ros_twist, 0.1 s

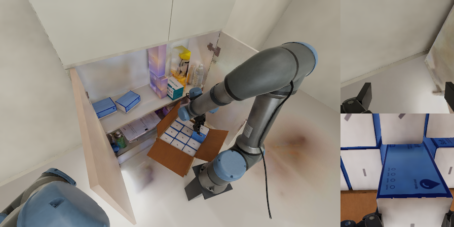R 315 -485 387, -36 -24 -90, 61 -79 -3, 60. L 374 441 869, 48 -1 -88, -2 -100 -1, 88. Camera -95 -18 1222, 56 -28 -78, -30 -95 13

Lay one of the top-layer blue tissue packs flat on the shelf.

right_twist: {linear: {x: 0.006, y: 0.000, z: 0.053}, angular: {x: 0.00, y: 0.00, z: 0.00}}
right_gripper: {position: 0.020}
left_twist: {linear: {x: 0.000, y: 0.000, z: 0.000}, angular: {x: 0.00, y: 0.00, z: 0.00}}
left_gripper: {position: 0.088}
